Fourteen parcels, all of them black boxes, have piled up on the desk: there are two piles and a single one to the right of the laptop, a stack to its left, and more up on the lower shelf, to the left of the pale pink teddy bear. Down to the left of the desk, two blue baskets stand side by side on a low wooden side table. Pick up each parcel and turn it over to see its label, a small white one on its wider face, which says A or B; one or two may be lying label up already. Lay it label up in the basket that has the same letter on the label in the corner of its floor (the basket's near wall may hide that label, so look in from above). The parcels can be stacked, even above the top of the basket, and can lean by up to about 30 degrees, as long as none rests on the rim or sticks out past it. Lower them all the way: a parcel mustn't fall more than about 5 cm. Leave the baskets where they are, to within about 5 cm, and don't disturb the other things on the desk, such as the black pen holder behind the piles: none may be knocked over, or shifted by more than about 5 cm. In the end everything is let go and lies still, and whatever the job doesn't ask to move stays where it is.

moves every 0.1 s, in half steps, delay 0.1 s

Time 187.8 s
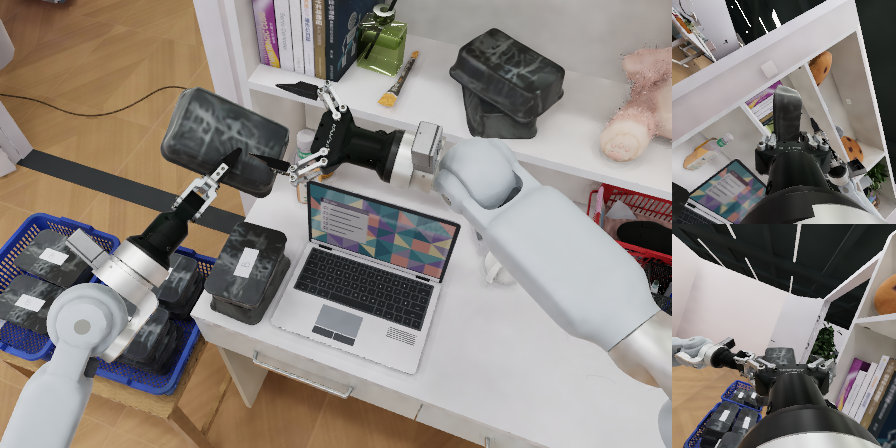C555 R471626378406496534533463587102e591631278 L461647380557481580537419454046e386699242

R528484522504520486500 L447544518516496516490
R529486524503522484500e518480484 L439548520514496516490
R530488526503524484500e516482484 L440546522515496518490
R527482525504522486500 L439544520515496518490
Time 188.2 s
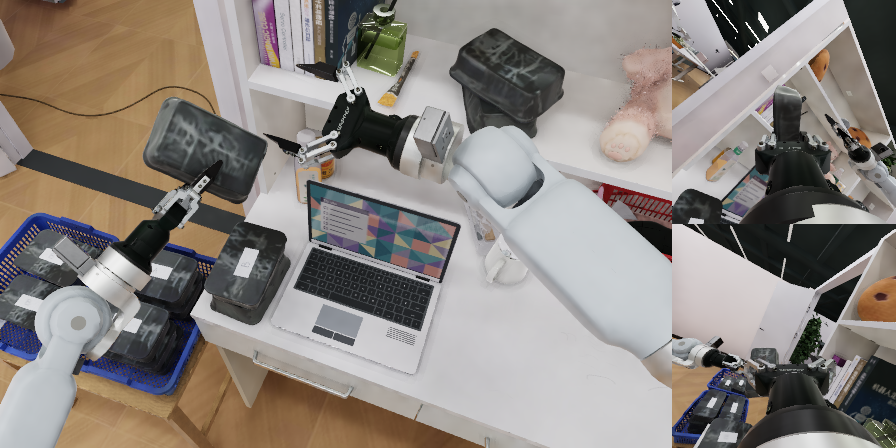C555 R477622383413504549542457580102e596625274 L451656383558478578547430446046e380696240

R527480525503522484500 L439546520515496518490
R530482526505524484500 L439544520516496518490
R529484524505522484500 L439546520516496518490
R531490523503522484500 L437546521515496518490
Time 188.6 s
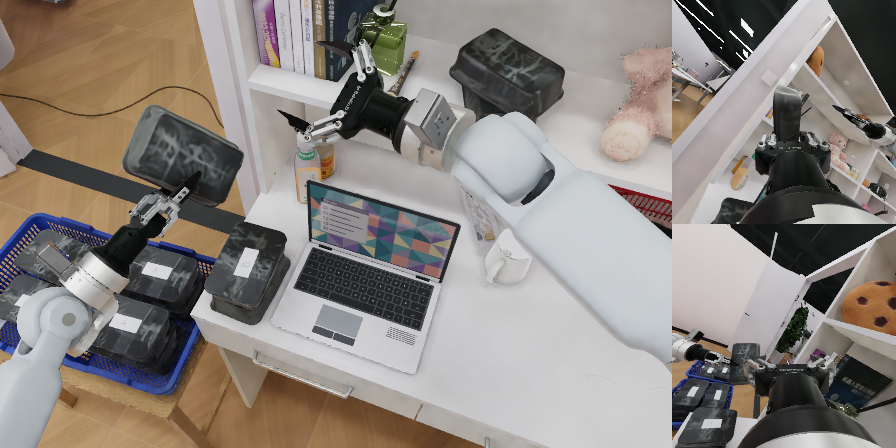C555 R483618389423511563550450570102e597619272 L440665386560477576556444439046e375692240

R534488527503522484500 L437546521515496518490
R532490525501520485500 L437544521516496518490
R539494523499518484500e499482498 L438544523516496518490
R542502520497514480500e499482498 L440544522517496520490
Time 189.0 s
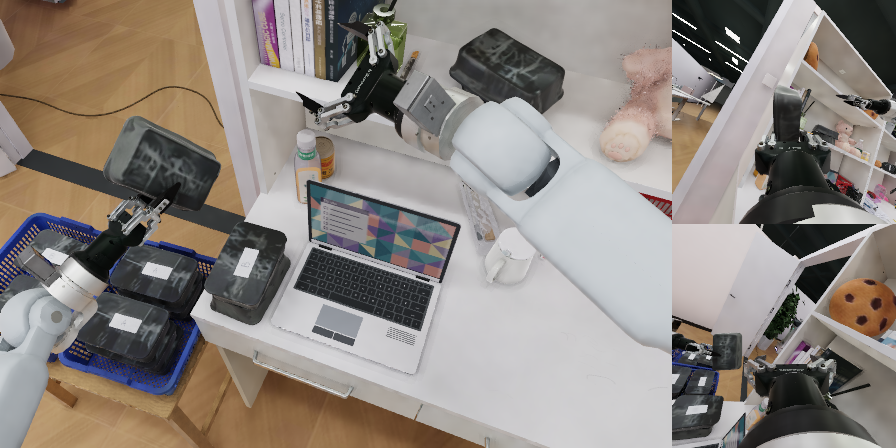C555 R491616395437520575555442561102e598613271 L427676390562476574565462434046e371690244

R542500520496512482500 L441544520515496518490
R549498521496514482500 L441544518515496518490
R551504521496514480500 L439544518515496520490
R551506521496512480500 L439544520513496521490
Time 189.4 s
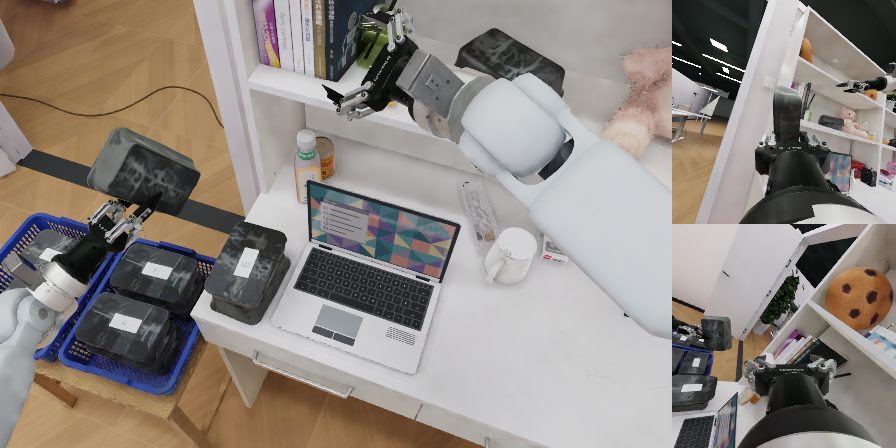C555 R501615399448530580552437558102e597608271 L416685393565476572570481431046e369688248

R551504521496512482500 L439542512510498524490
R551504521496514482500 L439542506507498527490e484484516
R551506521496514480500e488450496 L437542500504496532490e479478505
R549506521494512481500e485444494 L438536498503496533490
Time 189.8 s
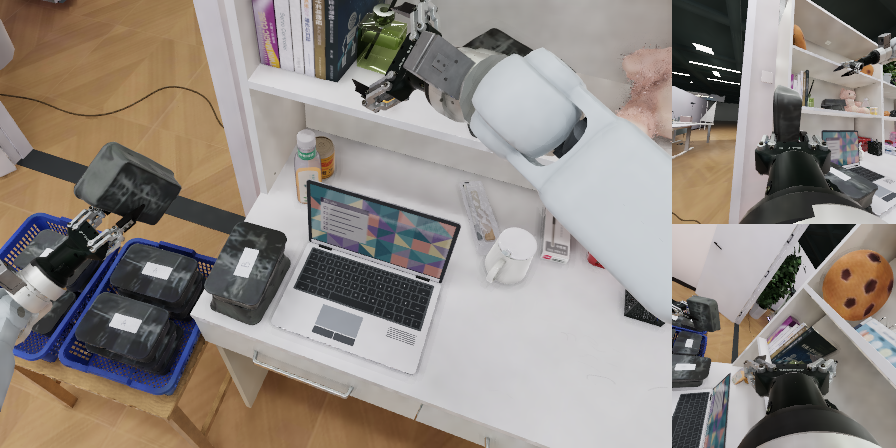C555 R509616402458537583549433555102e596602270 L406694394568484572572497431046e366685252

R554504522494512481500 L439534493503496535490
R556504521496514480500 L439536493503496535490
R556504521496514482500 L439538493501496535490
R551504519495512485500 L439534495503498535490
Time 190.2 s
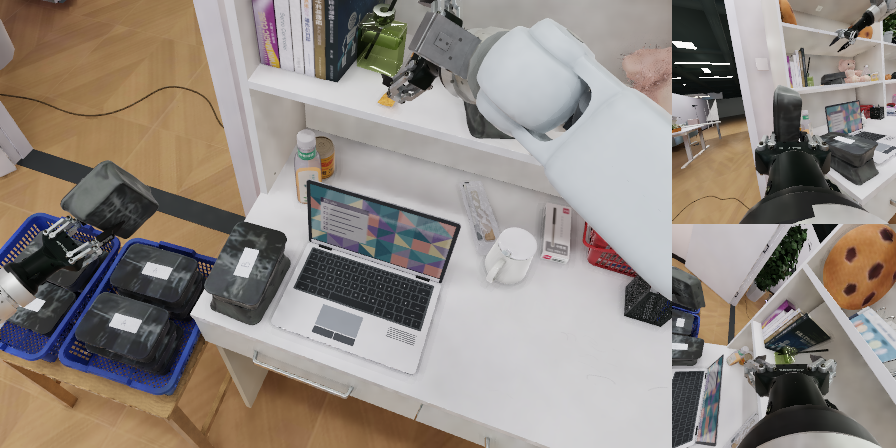C555 R520617406471545584545429554102e594593269 L394704392568501573572516433046e360679251

R554506518496508489500e488460489 L441532494503498535490
R555508513499506490500e493464485 L437536496501496535490
R563508511499506492500 L439534493503498535490
R558510508 L441532492503498535490
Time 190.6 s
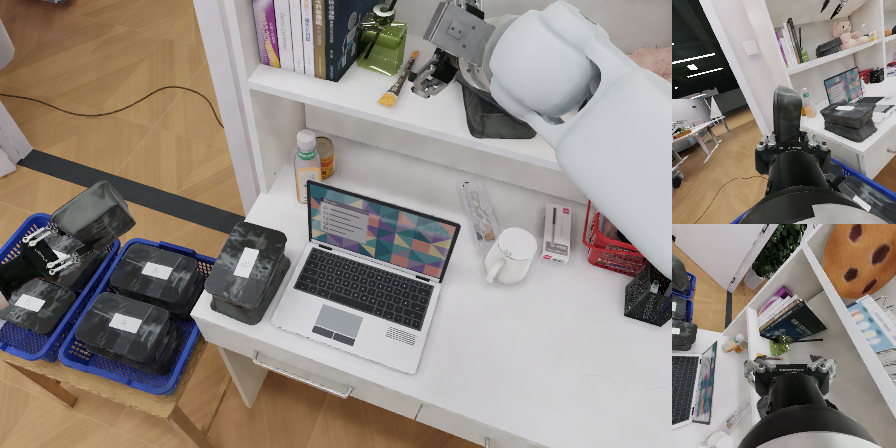C555 R529618408478549584541426554102e592587268 L382713390565519574566536434046e355672250

R563508511 L441534494503496535490
R562510509 L443532494503498535490
R562512509e509496484 L445532493503498535490
R562516509e508494487 L442530496503498535490e495492491
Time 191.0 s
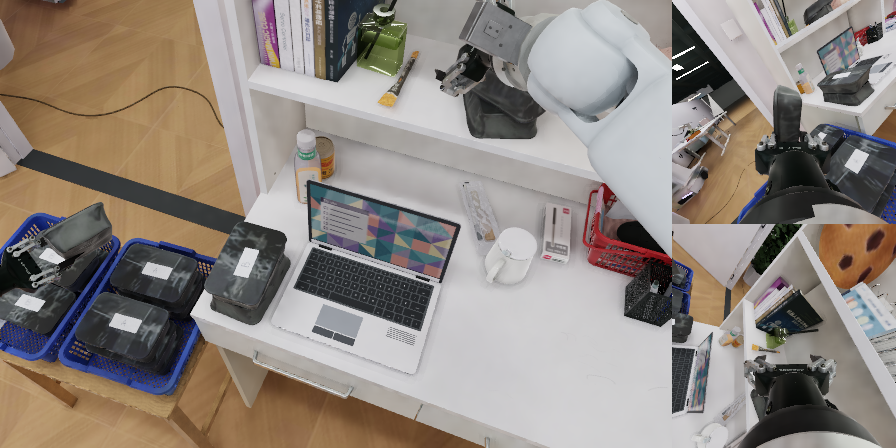C555 R539619410478549584541426553102e594588265 L369722388556534575555553435046e352667248

R562512509499504498500 L446532495503498535490e497494491
R561508507 L444528498505498534490
R561508507 L449534492503498535490
R562512509 L448530496503498535490
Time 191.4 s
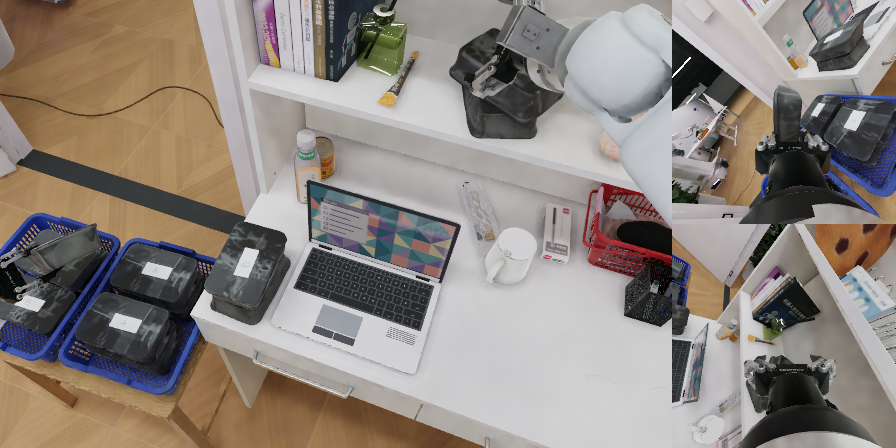C555 R550620411479549585541426553102e596587263 L357731386544547577540566436046e350665246

R562516509499504498500 L448532494501498534490
R561518507 L446532495503498533490
R561516507 L448534494503500535490
R563516506 L447538492501498535490
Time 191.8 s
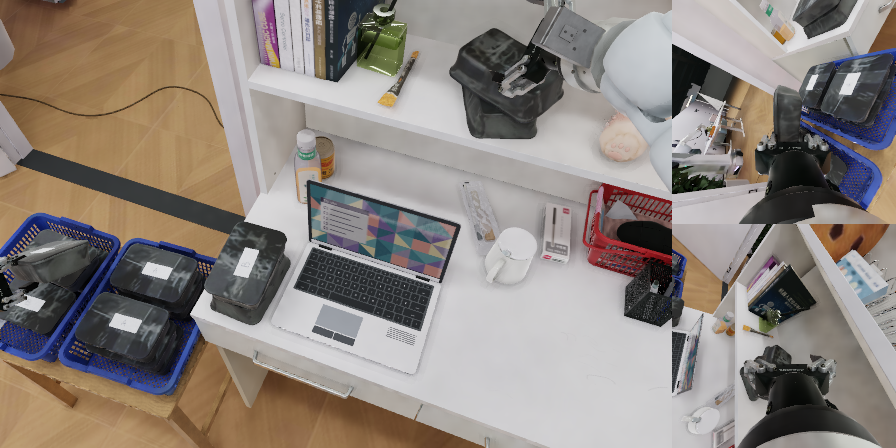C555 R561621413480549585541425553102e598589262 L344741384527557578519576438046e349663244

R563516506 L446536495501498535490
R561516507499504498500 L449534494503500533490
R561516507 L448536494503498533490
R561516507e509522503 L443540494501496535490
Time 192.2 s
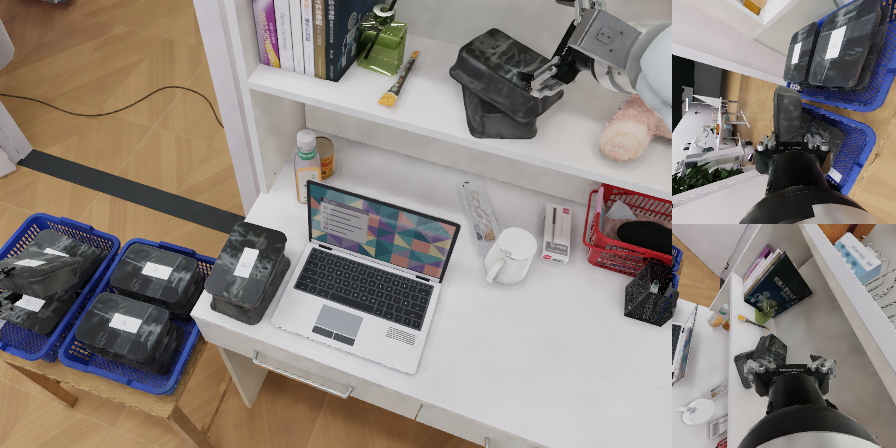C555 R570622414481549585541425552102e599591261 L333748382512561578502579439046e349662244

R563516506e508524504 L448538494501498534490
R561514507 L449538492502498531490
R559512508499504498500 L453544491502498525490
R557512506 L463546489501498515490
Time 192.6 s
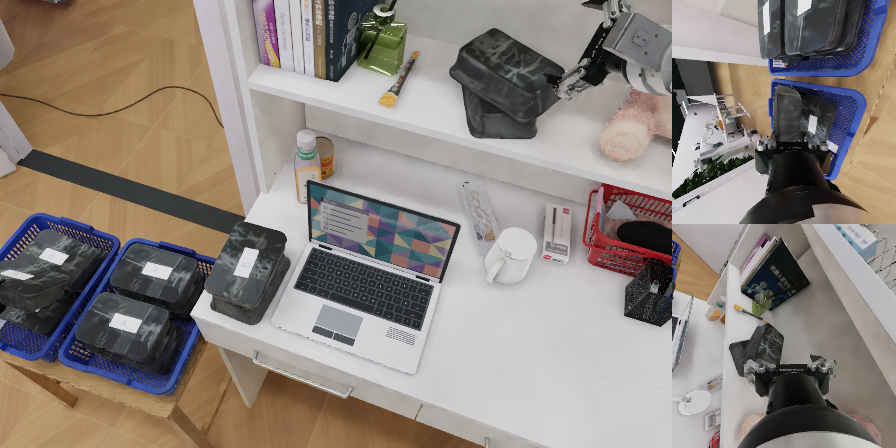C555 R581624415481549585541425552102e600594262 L321757380496561579483577439046e349664245

R539512504 L472530492501498508490
R532514502 L477522495
R530514503 L484522497
R528514503 L487524494
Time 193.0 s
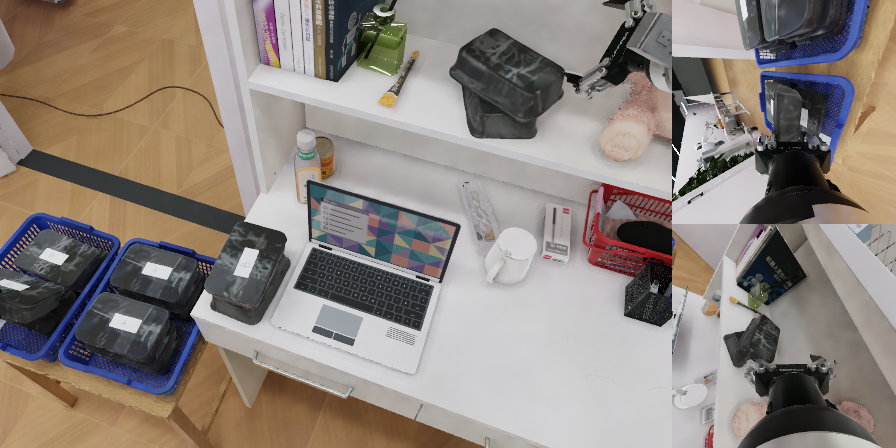C555 R588625416482549586541425551102e600595262 L316764378492561579479576439046e351667247

R524512503 L488520496
R516510503 L491514499
R515512501 L494510500
R515512501 L496510499
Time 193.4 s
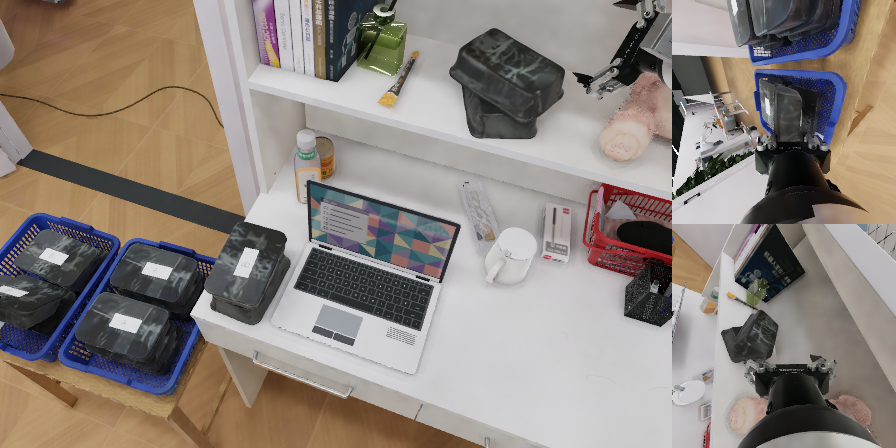C555 R592625416483549586541425551102e600595263 L314768377491561579479576439046e353669249

R515512501 L496510499
R515512501 L496510499
R511512501 L496508499
R509510501
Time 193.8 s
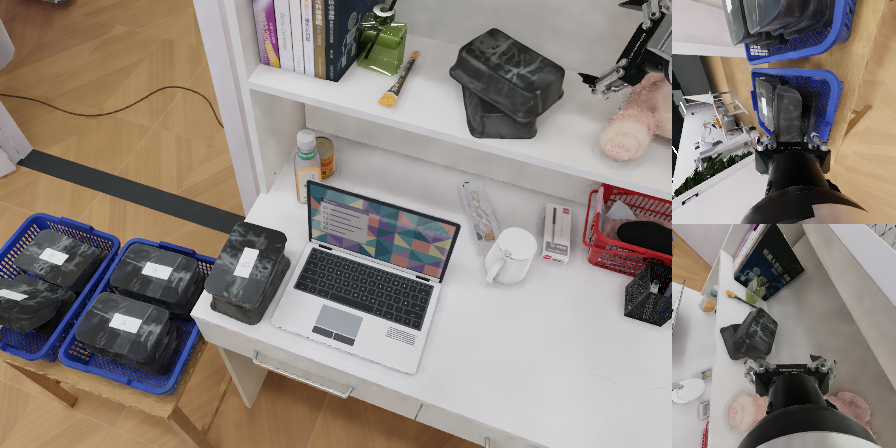C555 R594625416483549586541425551102e600596263 L313771376492561579479576439046e354670250

R504510501
R504510501 L504496505
R502510499 L504496505
R502510499 L503498503
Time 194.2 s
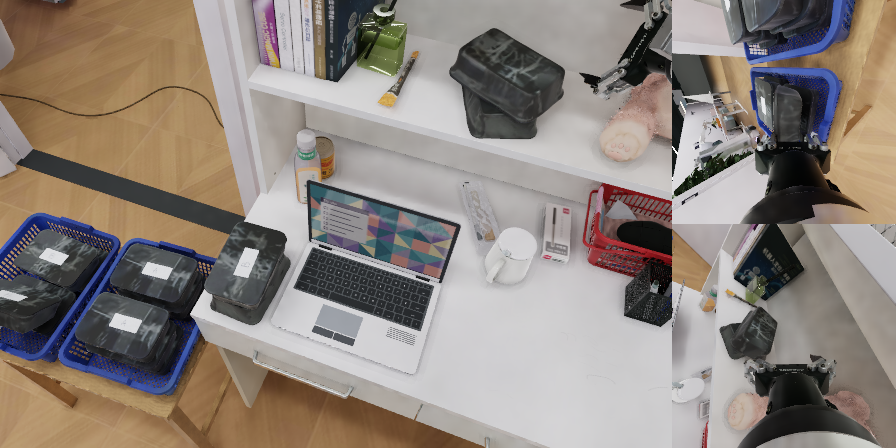C555 R595626417483549586541425551102e600596263 L312771376491561579479576439046e354671250

R502506499
R502504499
hold
hold
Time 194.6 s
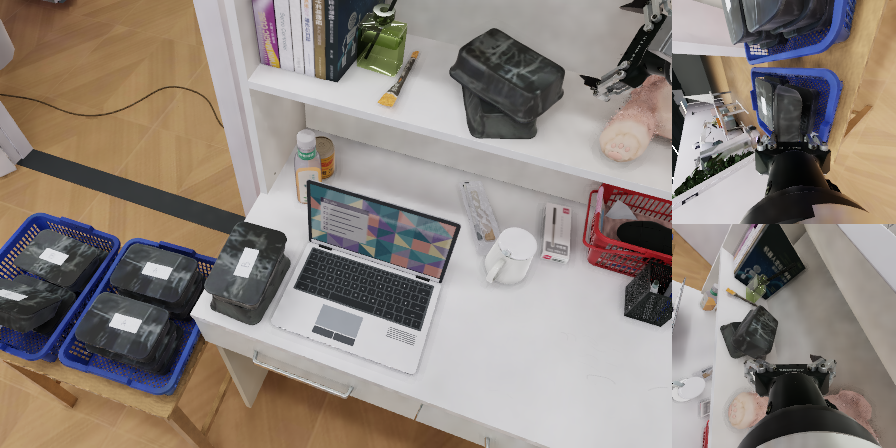C555 R595627417483549585541425552102e600596263 L313771376492561579479576439046e354671250

hold
R498502501
R498502501499500503500
R493504498496500514500
R491504497493500523500
R489506497491500530500
R485504499491500535500
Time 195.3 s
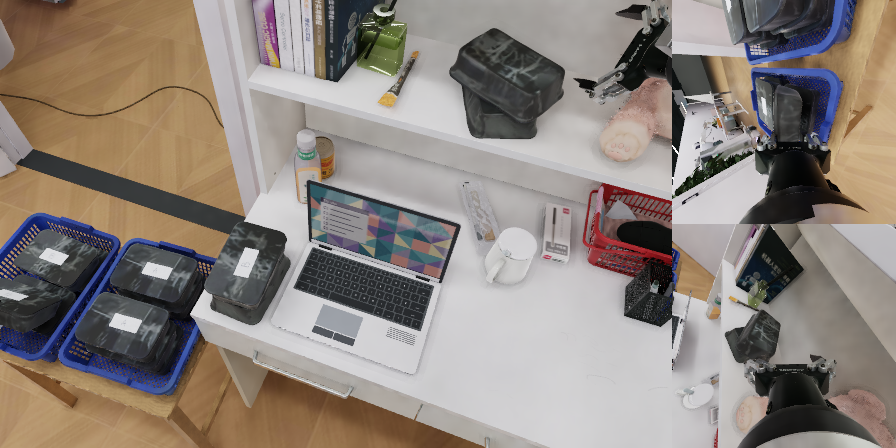C555 R593628416477551583549432555102e599598265 L313771376492561579479577439046e354671250

R487506498491498537500
R487506498492498539500
R489508497492500539500
R489508497491500537500
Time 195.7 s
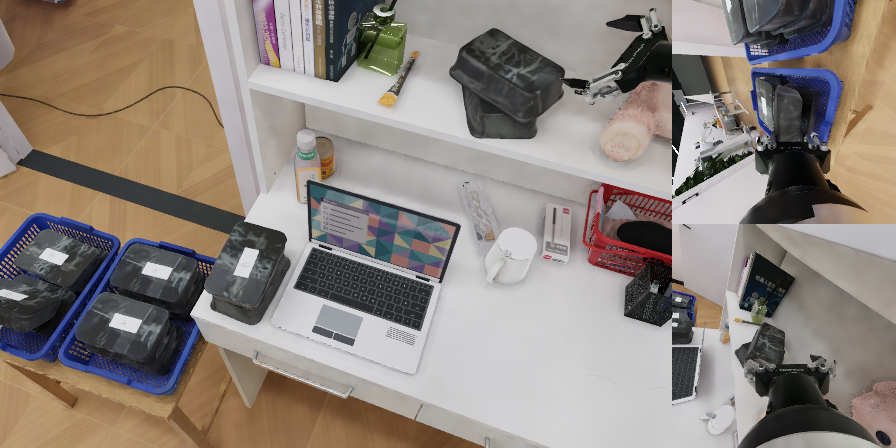C555 R588630415462548579564452560102e598603269 L313771376492561579479577439046e354671250

R486508496489500537500
R487508498489500537500
R494504500495500523500
R496504501496500520500
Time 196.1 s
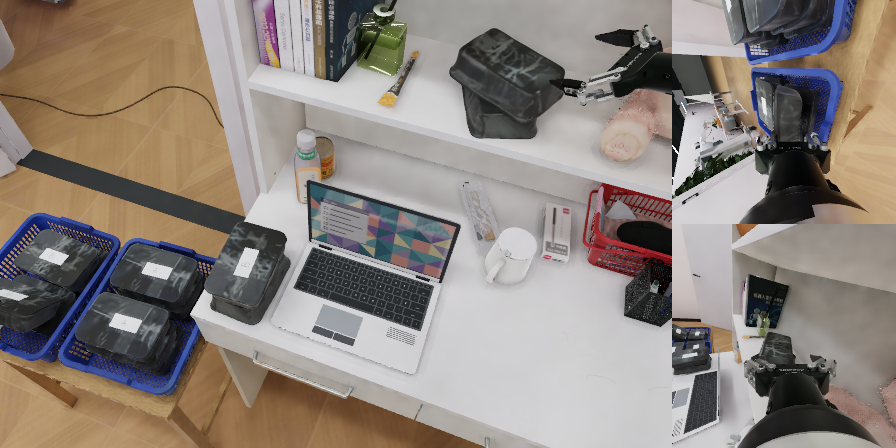C555 R585632414450542575573474564102e596608273 L313771376492561579479577439046e354671250

R491500497496500525500
R493506498495500523500
R491506497494498525500
R491504499494500527500
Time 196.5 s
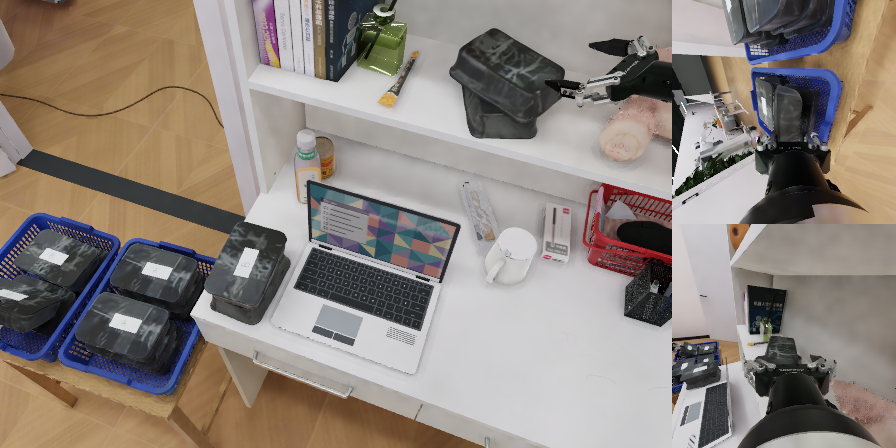C555 R583633413441535573575491565102e594613275 L313771376492561579479577439046e354671250

R496504499497500516500
R499500498498500507500
R496494501498500507500
R496496501500500506500
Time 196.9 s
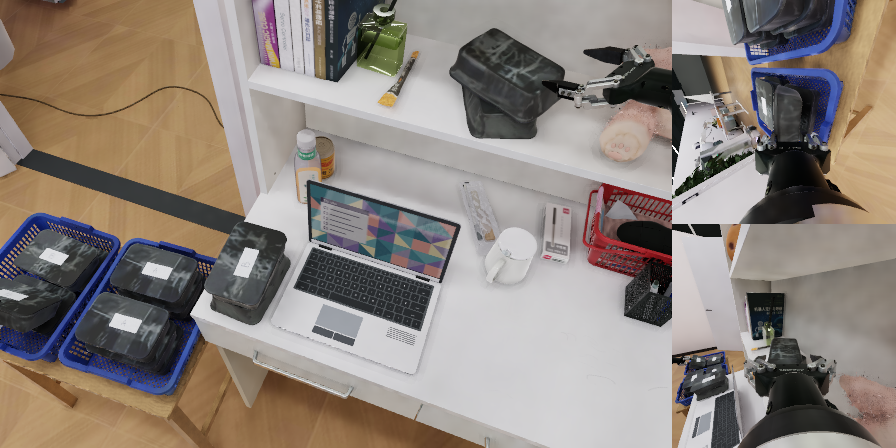C555 R582634413439533572576498565102e593615277 L313771376492561579479577439046e354671250

hold
hold
R502496499
R502496499
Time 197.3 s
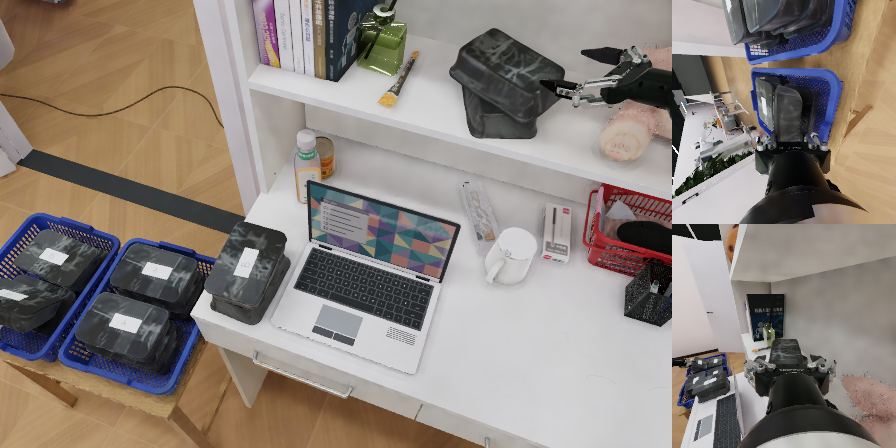C555 R581634413438532572576499565102e593615277 L313771376492561579479577439046e354671250

R502496499
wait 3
R499502503 L501500502
R495504504 L501502504
R478516522 L504508520
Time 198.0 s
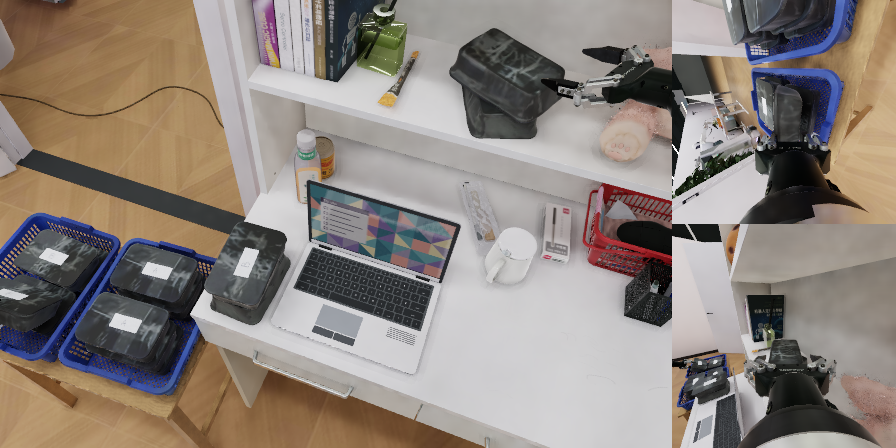C555 R582633413438531572576500565102e592616278 L313770377492560579479577439046e354671251

R456530540 L508516531499502503490
R460526532 L506512523
R472522524 L500510513
R482520527 L499510509
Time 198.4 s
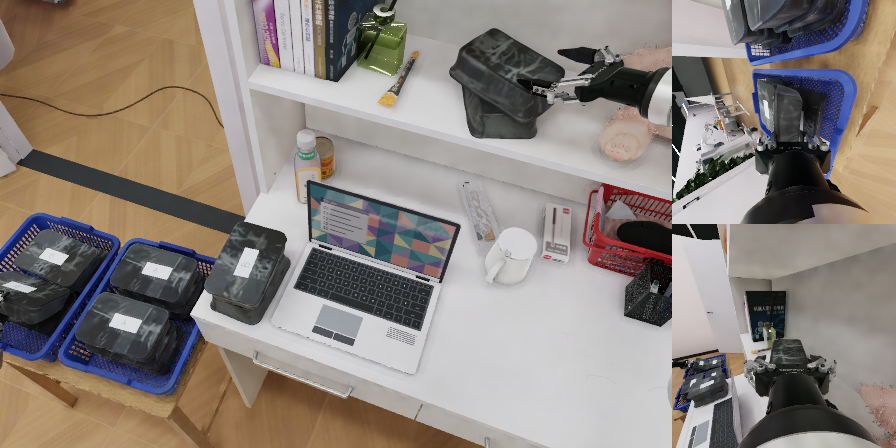C555 R575638419438531572576500565102e586618283 L315772382492560579478577440046e356673255

R478526522 L499504504500500500520
R485526513 L497500497500498500520
R500526506 L492488484500498500518
R499528504e477516514 L489478472500500500506
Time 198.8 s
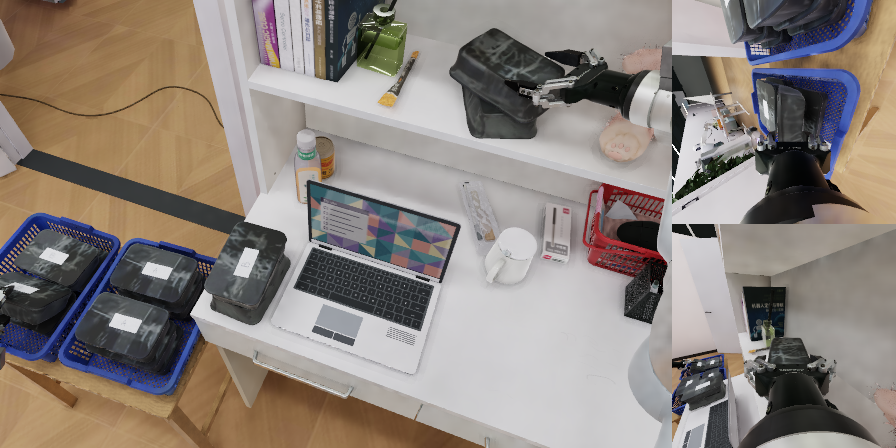C555 R572642422438531572576500565102e580620288 L315773382492560579479577440062e356673255

R493526504 L483462461
R495522504e479512513 L481448456
R496514501e479508513 L490464472
R498508501498500501460 L504460480498502494500
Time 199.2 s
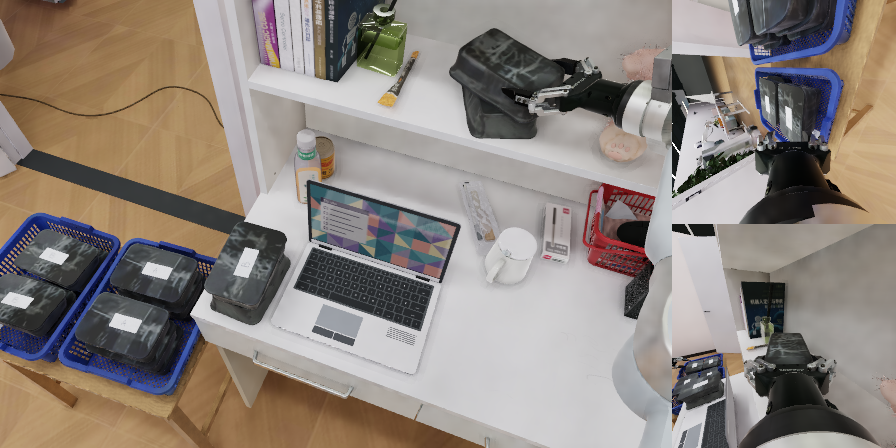C555 R572647423438531572576500565102e578623289 L312766374492560579479577440065e351667246

R498506501500500500460e482502510 L511442477501504489500
R498506501500500500460e484502509 L506452485501504496500
R498502501500500500460e486500509 L525460498501504489516
R497496499497500499460e488496508 L542452505501504483516
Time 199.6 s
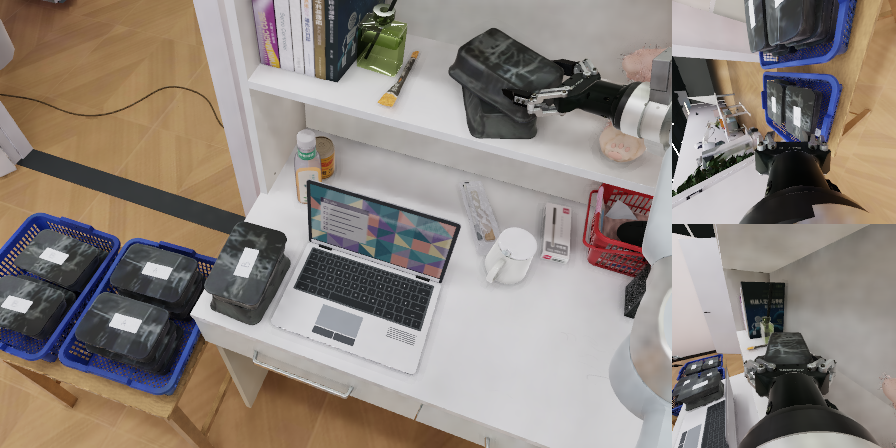C555 R571647423438530572576500565101e578623289 L314757370497561580483578440068e348660241

Re489496506 L528462508501502489511
R497484492e540490474 L535466511501504489500
R496470487e558486459 L548464511499504485500
R494472487 L534472512501502491500
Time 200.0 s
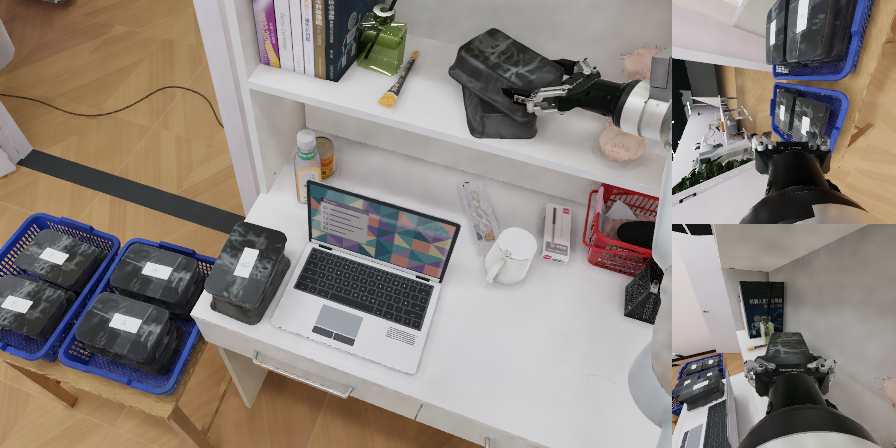C555 R572646422439532572577501564101e583622286 L321749372505560580491580440081e346656238

R484478476 L539470515501504489500
R482484460 L548466511499504484500
R482478447 L556456517501504483500
R480480466 L535472511501502491500
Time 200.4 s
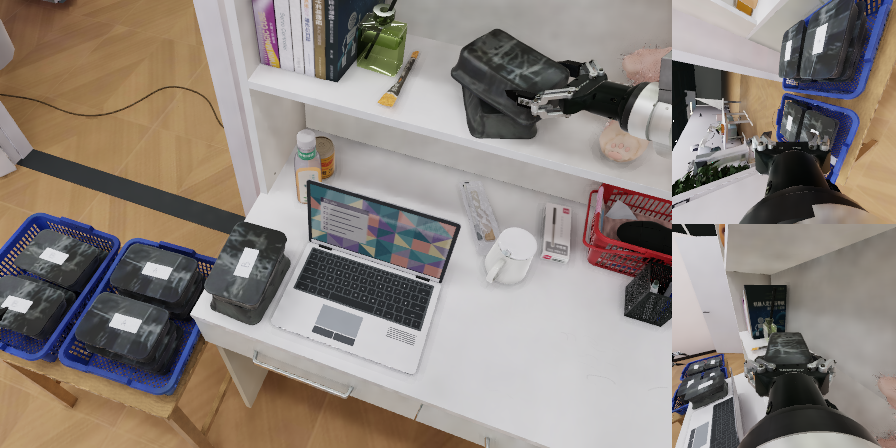C555 R571643416439532573577501564101e595621276 L331743374512559580498581441081e346655236

R474488460 L537474511501504489500
R475490445 L548468511499502484500
R477490430 L556458517501504483500
R478492454 L535474509501504491500
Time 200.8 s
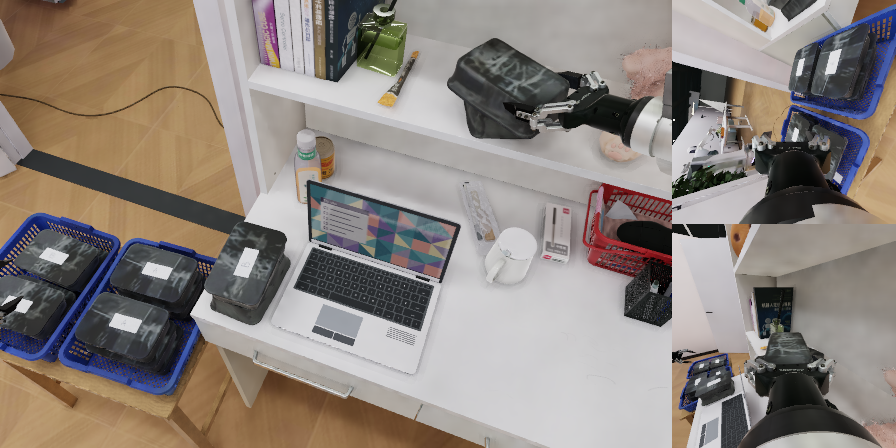C555 R568641407439532573577501564101e604620264 L340736377520557580506581441081e346654236

R477492455 L534476508501502489500
R477492444 L547468509499502484500
R477490430e532516432 L558458516501504483500
R481492456e518516460 L535474509501502491500
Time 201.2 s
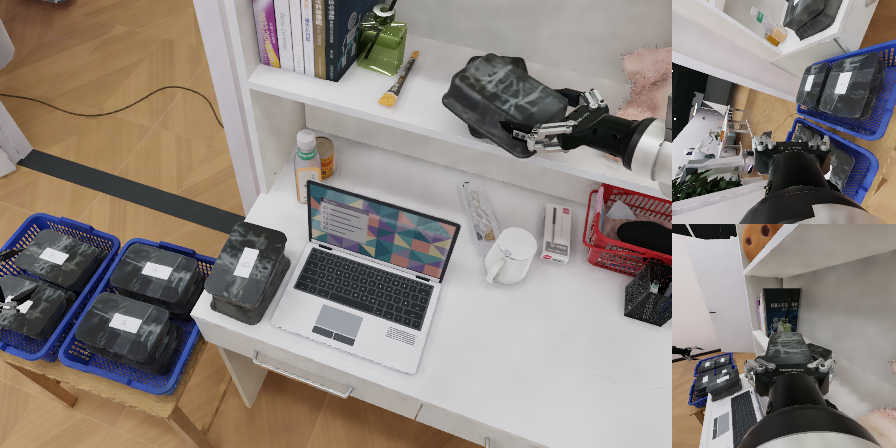C555 R564640396439532572576500564101e610621253 L349729379527554580514580441081e346654236

R479496456 L535472509501502491500
R478498442 L546466512499502484500
R478496429 L556458517500504481500
R484496457 L534474512501502491500
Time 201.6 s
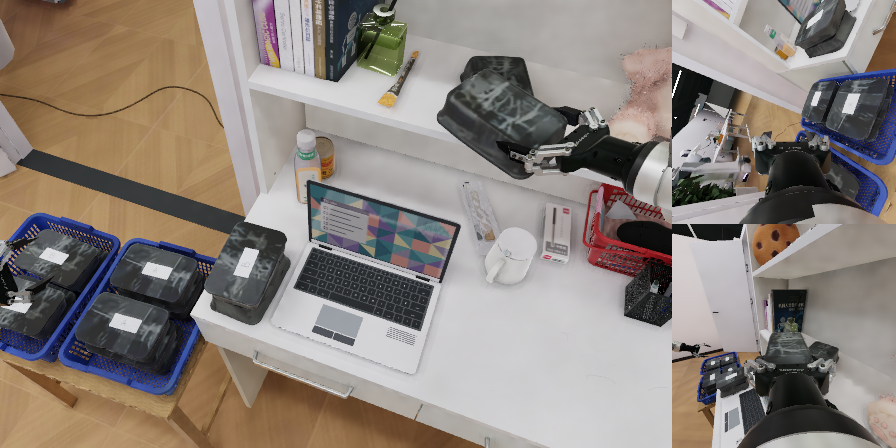C555 R561639386439531572576500565101e615623243 L359723382534550579521578441081e346655236

R478498461503496501490 L534472512501502491500
R473498452 L547464514499504485500
R472498442 L556456517501504483500
R479496463 L534472512501502491500
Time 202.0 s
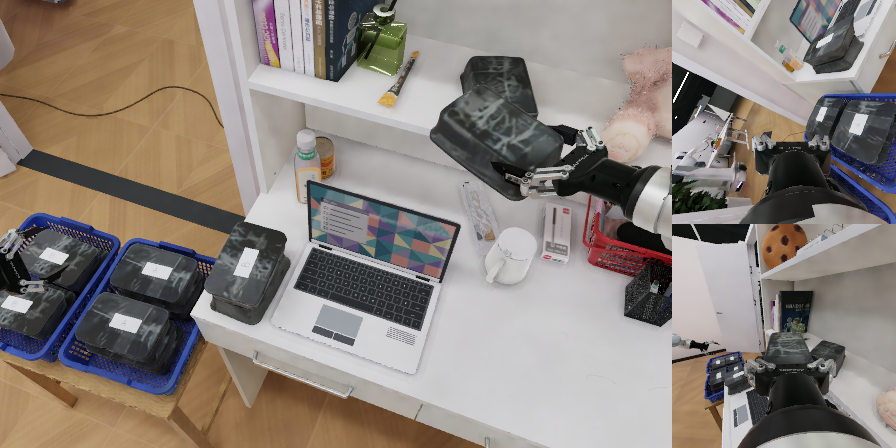C555 R557639376438530572576500565101e617624234 L368716384541546579528576441081e346655237

R463496483504492501490 L535476511501502489500
R443498494509488503490 L547468514501502483500
R430500494510488505490e497524516 L558462515501504483500
R425500498510486505490e493528523 L552468510500506481500e499498515
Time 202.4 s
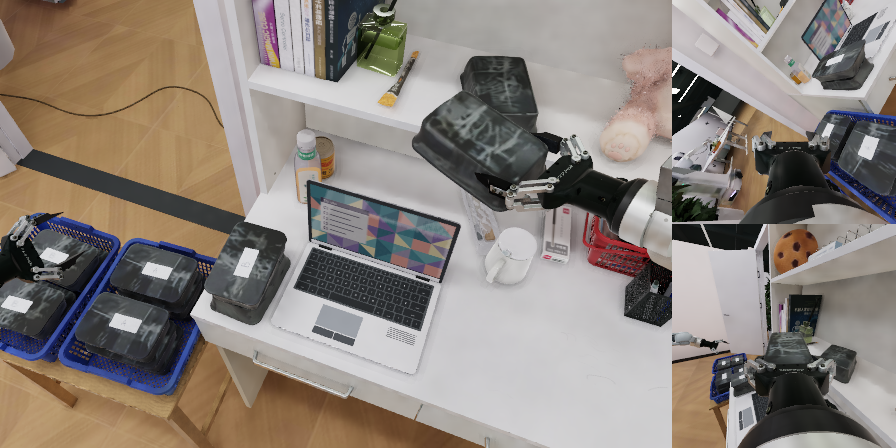C555 R549638372434526570572498569101e617625232 L377709387546540579536573442081e346656239

R423496503512484504490 L549474509501508478500
R423498504512486504490 L542482507499506479500
R424500506512486504490 L539486504499506479500
R422500505512484504490 L539484504501506478500
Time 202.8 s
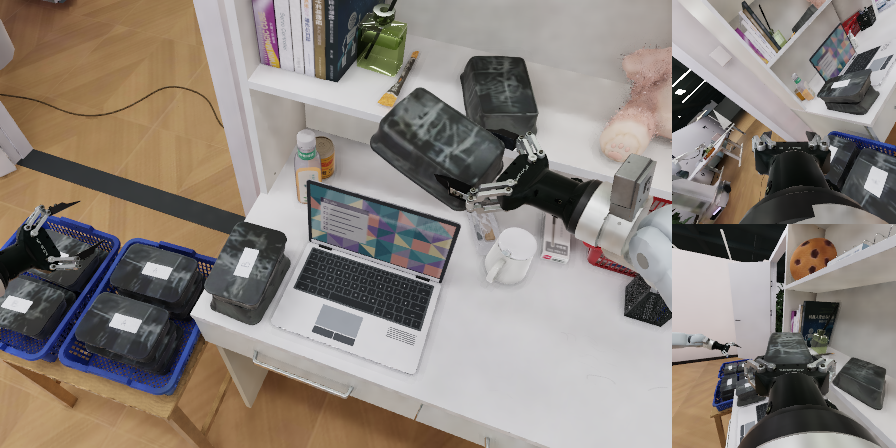C555 R534638373426518565565494575101e616629238 L387703389556531577545567441081e347658242

R424500506512486504490 L537488504501506478500
R429500509512486504490 L537486504501506478500
R427500508512486504490e477534546 L537488503501506477500
R429502507512486504490e475538546 L537488503501506477500
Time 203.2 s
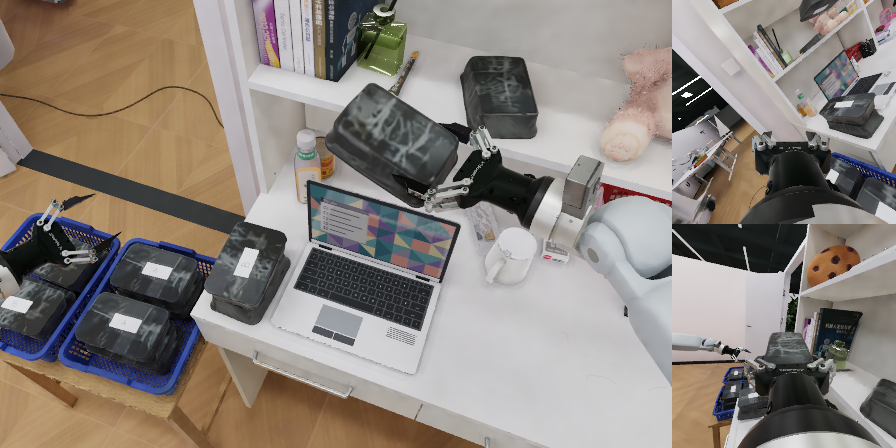C555 R519637374419510558557489581101e612633247 L396698390564519575553559439081e348661245

R426498506512484504490 L537490503501506478500
R427498510512486504490 L537486504501506478500
R427496510512486504490 L537488504501506478500e525542513
R429502507512486504490 L539488504501506477500e532550513
